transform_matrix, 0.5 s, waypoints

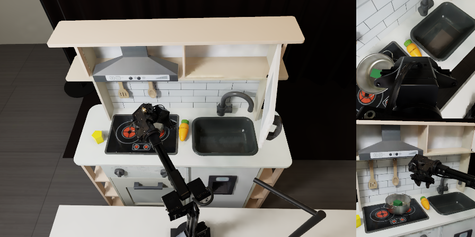R 320 57 158, 44 -44 -78, -72 -69 -2, 29. Camera -199 8 831, 62 2 -79, -1 -100 -4
matrix: 0.533 -0.722 0.441 0.320 -0.574 -0.691 -0.439 0.057 0.622 -0.019 -0.783 0.158; gripper: 0.029

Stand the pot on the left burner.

matrix: 0.635 -0.711 0.303 0.359 -0.643 -0.703 -0.302 0.103 0.428 -0.003 -0.904 0.088; gripper: 0.030
